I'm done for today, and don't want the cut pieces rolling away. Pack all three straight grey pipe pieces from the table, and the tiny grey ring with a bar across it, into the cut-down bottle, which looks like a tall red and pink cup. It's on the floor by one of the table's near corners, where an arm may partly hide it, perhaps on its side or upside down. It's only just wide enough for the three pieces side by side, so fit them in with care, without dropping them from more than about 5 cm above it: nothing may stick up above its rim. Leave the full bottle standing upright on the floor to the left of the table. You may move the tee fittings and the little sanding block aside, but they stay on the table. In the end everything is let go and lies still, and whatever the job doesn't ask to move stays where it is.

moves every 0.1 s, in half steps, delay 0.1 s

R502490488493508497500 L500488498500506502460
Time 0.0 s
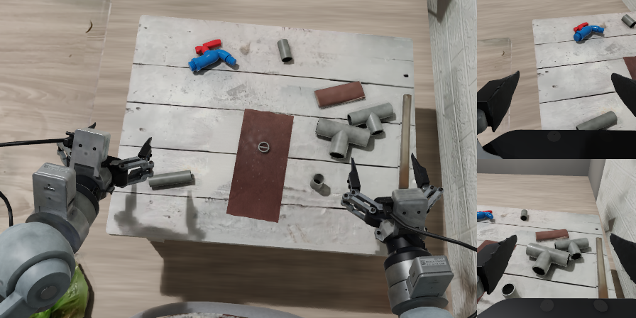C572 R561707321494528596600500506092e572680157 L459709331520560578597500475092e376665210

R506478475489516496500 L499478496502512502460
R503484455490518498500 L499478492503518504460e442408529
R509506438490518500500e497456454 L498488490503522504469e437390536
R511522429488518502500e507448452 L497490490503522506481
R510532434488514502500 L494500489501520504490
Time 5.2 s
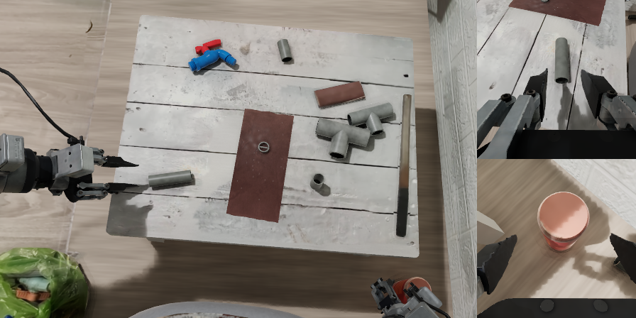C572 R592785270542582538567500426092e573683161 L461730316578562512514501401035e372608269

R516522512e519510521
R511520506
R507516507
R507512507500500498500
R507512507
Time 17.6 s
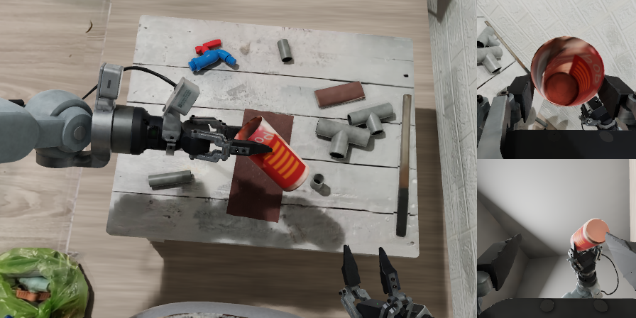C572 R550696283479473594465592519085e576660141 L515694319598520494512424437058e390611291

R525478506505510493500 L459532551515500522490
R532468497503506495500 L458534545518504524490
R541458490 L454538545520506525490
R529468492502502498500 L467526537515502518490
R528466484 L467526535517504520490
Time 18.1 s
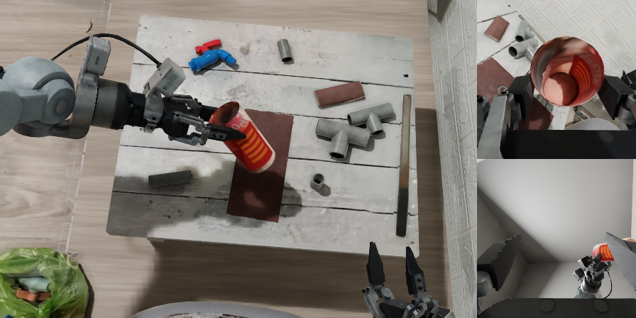C572 R558688282483472594470593522085e576655139 L505702330592539496523438425058e391605291

R539456474 L463536534522508525490
R530466481 L473522533517504518490
R527466478 L474522526517504516490
R533460467 L468532529522506523490
R526470474 L476522526515504518490
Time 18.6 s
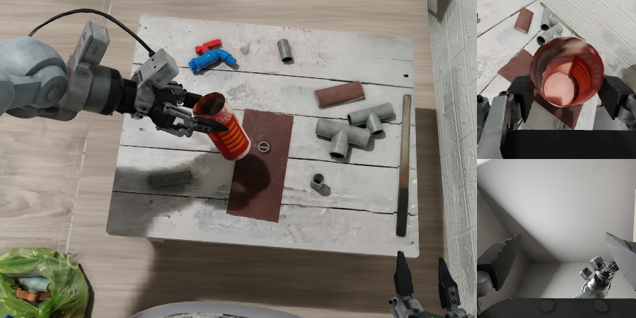C572 R566679276484471594470592523085e579646136 L497710336583556499528456415058e393601292

R509488491 L479518523517506518490
R500496498 L469530525524508525490
L470528527528510526490e510480500
L473528522526510526490e510480502
L477526520526508526490
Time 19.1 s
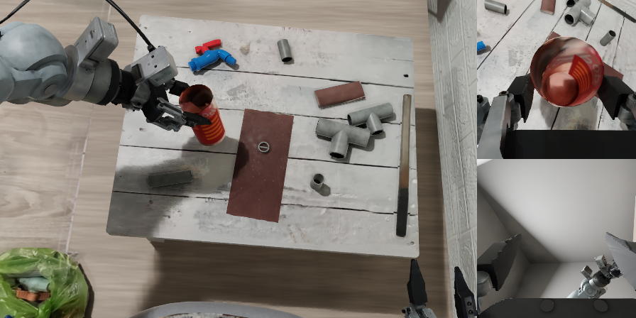C572 R567678275484472594470593523085e580641134 L490717342570571506528481406058e396596293

L480524517526510526490
L483524511517508518490
L485522508509504509490
L485520510507502505490
L487518508505502505490
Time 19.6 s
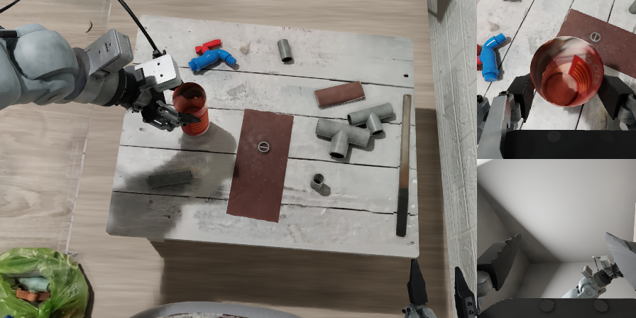C572 R567677275484471594470593523085e580641134 L486722345560579514524498403058e399593294

L493510507
L495512505
L495516505
L493518505
L493516505
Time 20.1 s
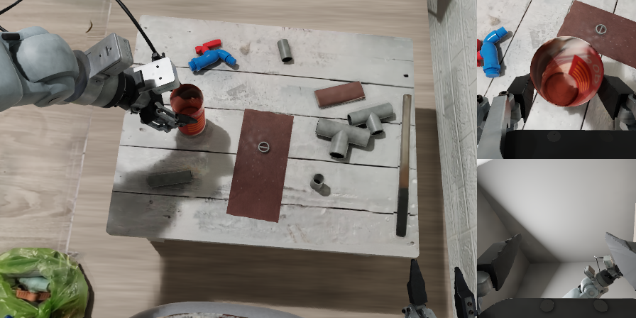C572 R567677275484471594470593523085e580641134 L485725346560579514524499403058e400594295

L495510505
L496506503
hold
hold
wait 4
L500500500500500500523
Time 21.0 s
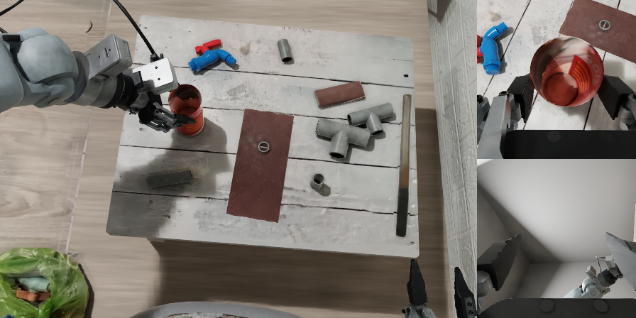C572 R567677275484471594470593523085e580641134 L484726347559579514524500403058e400595296

L500500500500500500523
L500500500500500500520
L500500500500500500508
hold
hold
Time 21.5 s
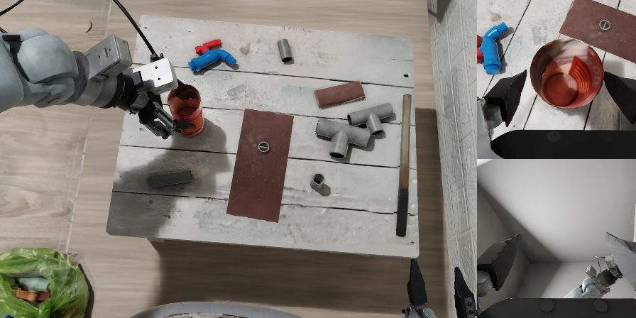C572 R567677275484471594470593523085e580641134 L484726347559579514524500403079e399594294

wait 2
L485476496
L470454490
L450434475502502490500
L437430457501506480500
L435466445499504482500
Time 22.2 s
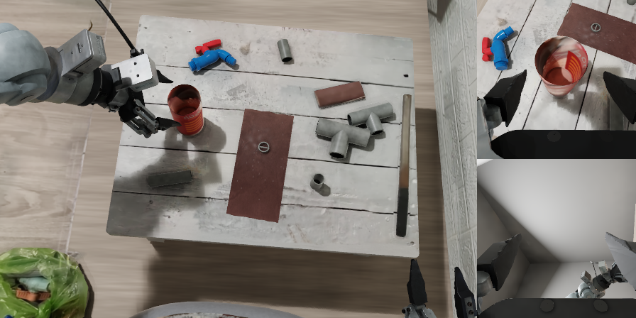C572 R567677275484471594470593523085e580641134 L475715342565575513522499402079e391591287

L453496446502504486500
L462512437500506486500
L476508463500504490500
L483518466501502494500
L481530454501504492500
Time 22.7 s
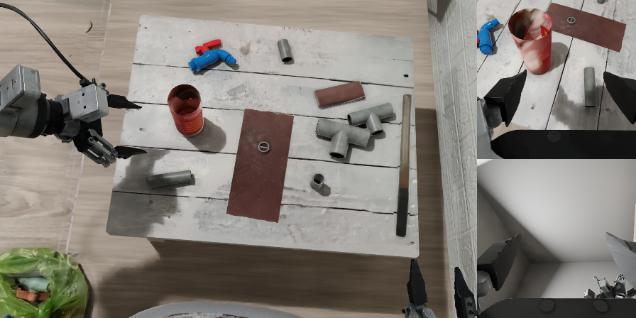C572 R567677275484471594470593523085e580641134 L466716332572568512518499402079e379594276

L475542443499502492500
L482530462
L492524475501502496500
L500524476501502496500
L497528478502500498500
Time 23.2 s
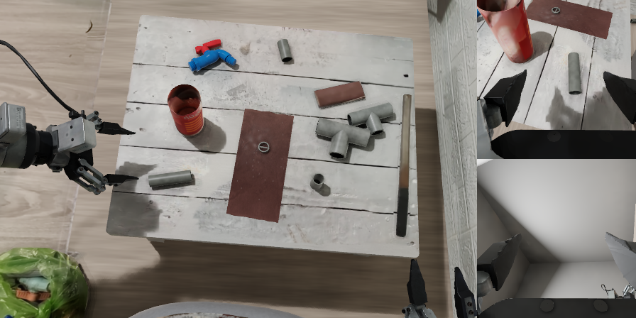C572 R567677275484471594470593523085e580641134 L462723322576564511515499401079e376600273

L498520484502502498500
L498518486
L499514492e491520491
L501510492502500498500e488520488
L501510492
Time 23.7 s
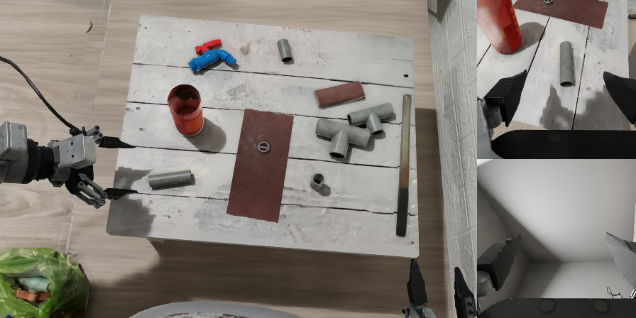C572 R567677275484471594470593523085e580641134 L462729318577563511514500401079e375604273

L499510492
L499510492502502498500
L499506496
Le495508493
L503498504e495506491
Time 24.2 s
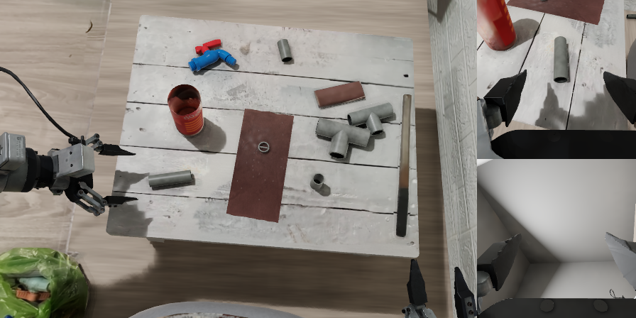C572 R567677275484471594470593523085e580641134 L462731317578562511513501401079e375606273

hold
hold
hold
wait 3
L510518502500500500460
L519536503500500500460
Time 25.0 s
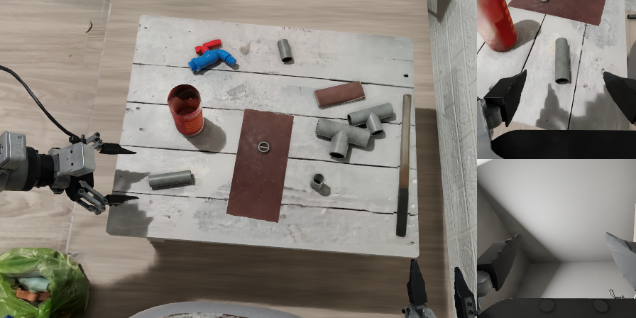C572 R567677275484471594470593523085e580641134 L462732317578562511514501401071e375608273

L514530500498500500464
L512524502498500500483
L515522506500500500494e503524510
L515522504e501526504
L509518503
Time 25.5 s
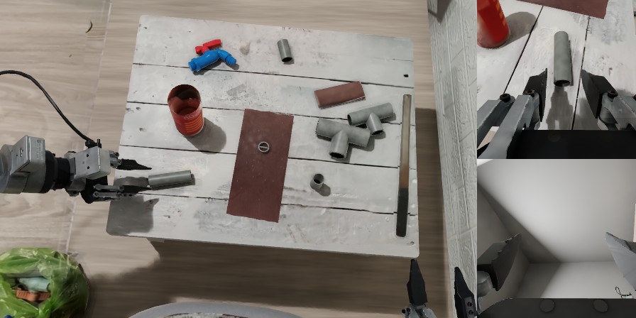C572 R567677275484471594470593523085e580641134 L466739317578562510513500401035e378612278

L509516505
L509510503
L507510503
L509510503e498516498
L511512504e498518498
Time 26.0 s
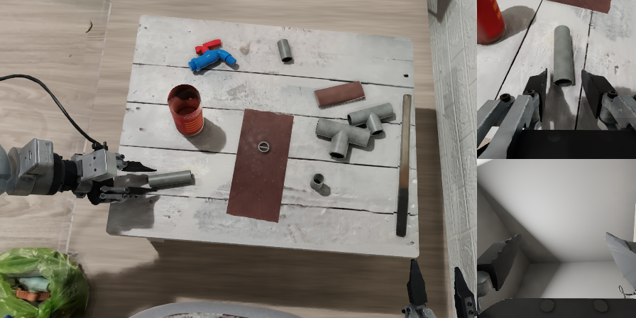C572 R567677275484471594470593523085e580641134 L468742317578562510513500401035e379615280

L507508503
L502504502
hold
hold
hold
L500502500500500500464
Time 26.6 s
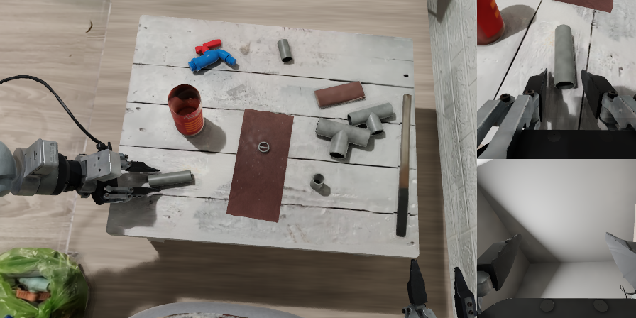C572 R567677275484471594470593523085e580641134 L469743318578562510513500401035e379617280

L500502500500500500464
L500500500500500500474
L500500500500500500480
L500500500500500500479
L500500500500500500479
L498470500
L496442503
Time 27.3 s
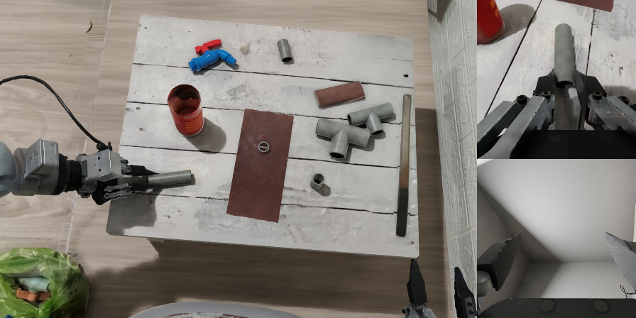C572 R567677275484471594470593523085e580641134 L468742318577563510513499401021e378615278

L501430506509510509490
L507438503517520518490
L513440506519522521490
L511448504519522521490
L515452504519524521490
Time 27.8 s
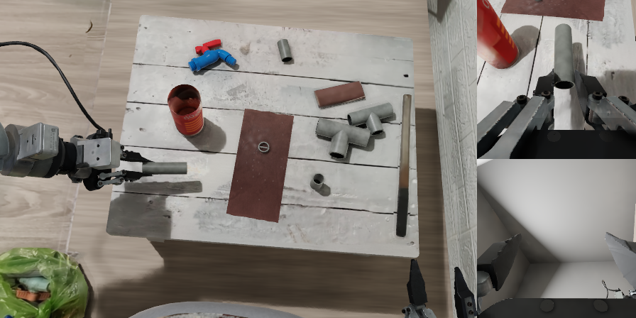C572 R567677275484471594470593523085e580641134 L468729320569572509500512401021e375605272

L513456506520524523490
L517456507520524523490
L517458507520524523490
L517462505520526523490
L517464507520524523490
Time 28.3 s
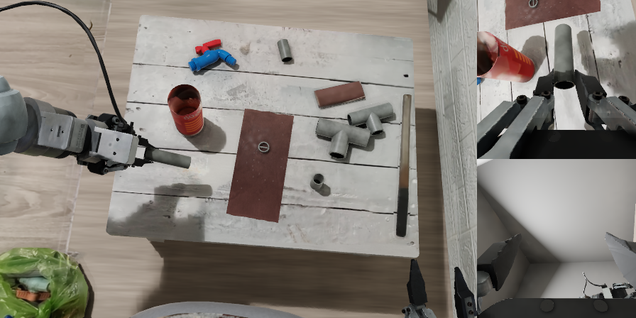C572 R567677275484471594470593523085e580641134 L470718323552585510472528408021e379593274

L518468509518524524490
L520468509518524524490
L516470512520524523490
L518472509520524523490
L518476509520524523490
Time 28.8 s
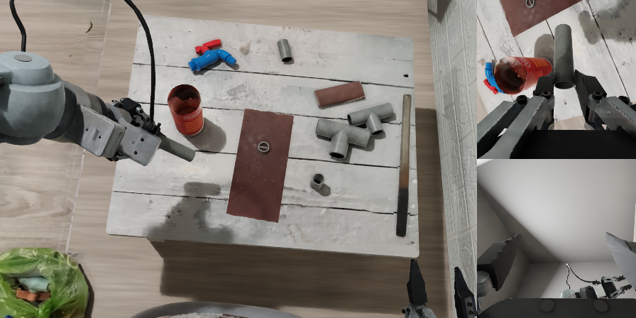C572 R567677275484471594470593523085e580641134 L474711327535592517448534422021e389582279

L518476509520526523490
L516478510518524524490
L516480512518524526490
L514482510520524525490
L514482510520524523490
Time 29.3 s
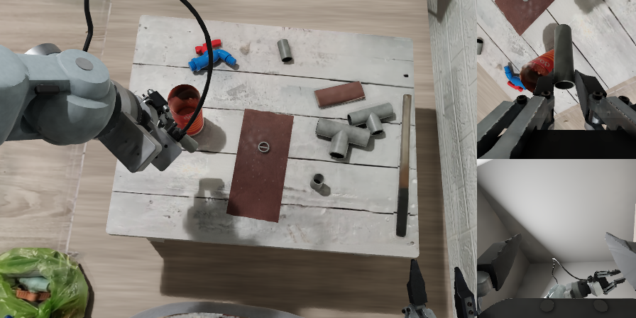C572 R567677275484471594470593523085e580641134 L477706331519594528425532442021e403571285

L513482508520524523490
L512482510520524525490
L511484508518524526490
L509484509518524526490
L507482509520522525490
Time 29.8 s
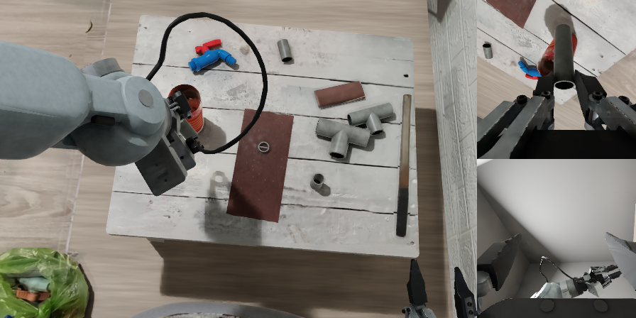C572 R567677275484471594470593523085e580641134 L480702334506591542409522465021e420563288

L505482509520522523490
L505484507518524524490
L501482508520524525490
L497482509520522525490
L495482507518522526490e547492501
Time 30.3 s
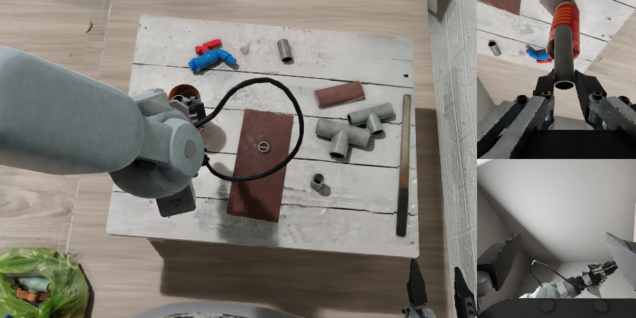C572 R567677275484471594470593523085e580641134 L481698337498583556401508486021e436557288

L497488505511512517490e517502504
L499498496
hold
hold
hold
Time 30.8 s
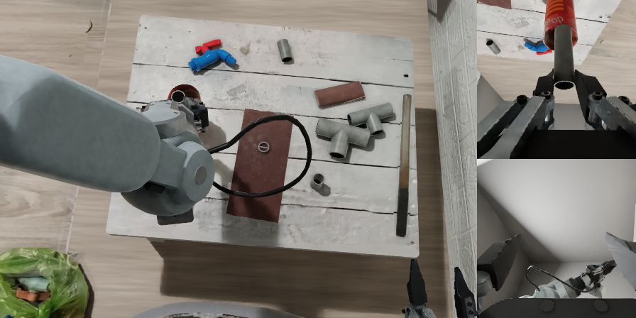C572 R567677275484471594470593523085e580641134 L481696338495578562400499493021e440558289

L496502517
L495504533
L494516552e467532525
L493528558e463546536
L491546536
L492550513
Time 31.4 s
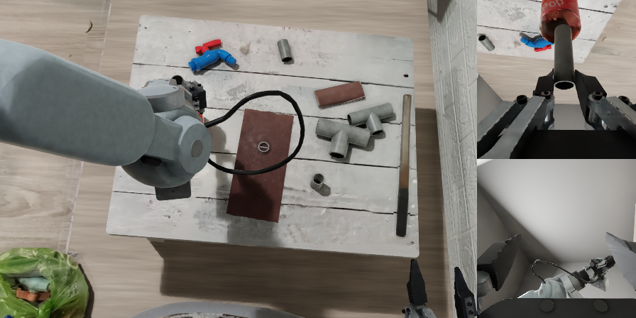C572 R567677275484471594470593523085e580641134 L480701348495578562400499493021e436564294

L494550499e487548532
L496528501e473538522
L496522501
L498522502
L496524499
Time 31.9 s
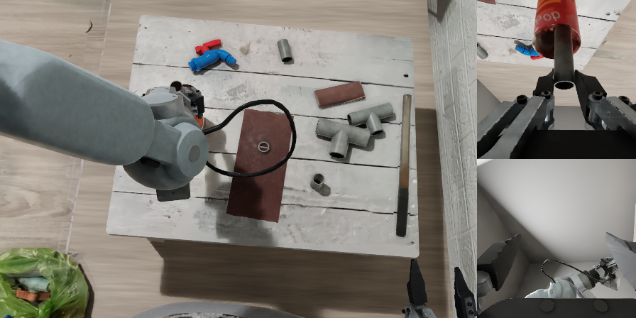C572 R567677275484471594470593523085e580641134 L479709348495578562400499493021e434573300

L496520501e476532514
L498516502e468536513
L498518498
L500516500
L498516500
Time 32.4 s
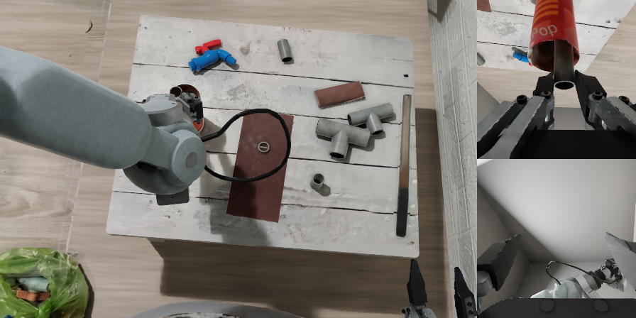C572 R567677275484471594470593523085e580641134 L478714348495579562400499493021e430579302

L498510500e477524508
L500506500e476520504
hold
hold
hold
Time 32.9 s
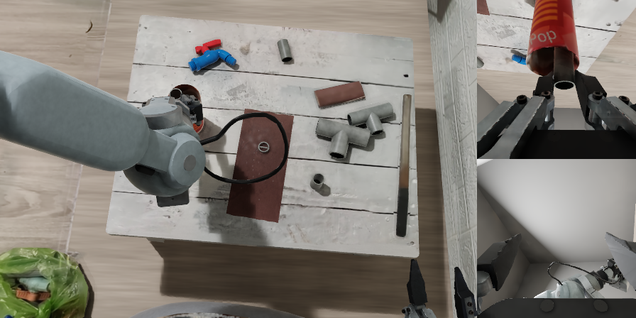C572 R567677275484471594470593523085e580641134 L478715348495578562400499493021e428582303

hold
L500500500500502500522
L500500500500502500522
L498500500500500500520
L500500500500500500508
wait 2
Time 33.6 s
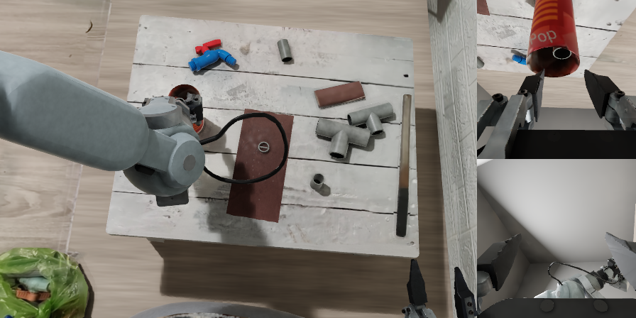C572 R567677275484471594470593523085e580641134 L478715348495578562400499494042e428581303

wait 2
L509480495500504500500
L519462489500508500500
L543462489498522502500
L561476487497534505500e500482490
L573490487499536504500e509500503
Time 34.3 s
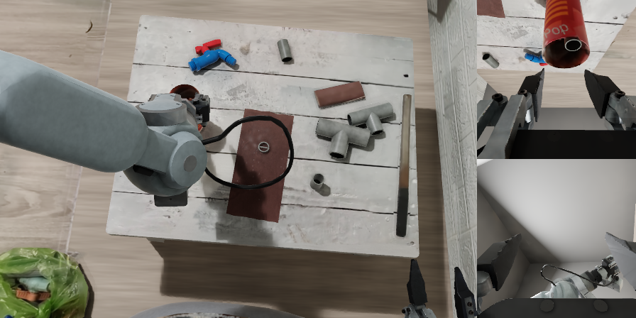C572 R567677275484471594470593523085e580641134 L486709345503579561400497509042e429577301

L573502485498530502500
L565510486496524503500
L565514486498522500500
L569516485498522500500e523526517
L569522477498524500500e519534519
